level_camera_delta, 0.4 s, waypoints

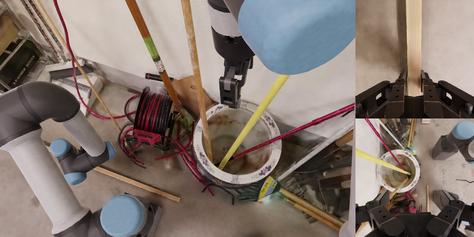R 118 411 243, 24 97 -10, -36 -1 -93, 85. L -490 1278 298, -4 100 1, -36 0 -93, 19. Camera 1305, 0 92 39, 100 0 0

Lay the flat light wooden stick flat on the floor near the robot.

R500500500500500500501 L499501499500500500540
